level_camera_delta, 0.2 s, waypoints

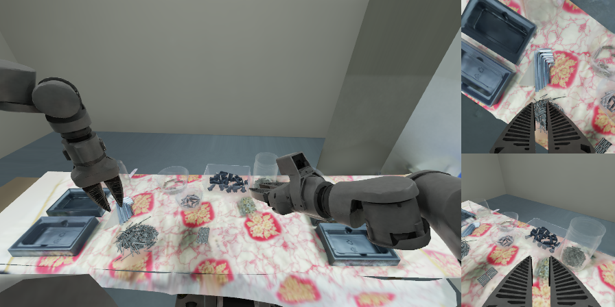R 83 397 414, -41 57 71, 86 0 51, 32. L -362 448 398, 0 100 1, 83 -1 56, 23. Base. Camera 557, 0 54 84, 100 0 0

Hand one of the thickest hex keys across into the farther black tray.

R500500500500500500499 L501517500500499499494 B500500500
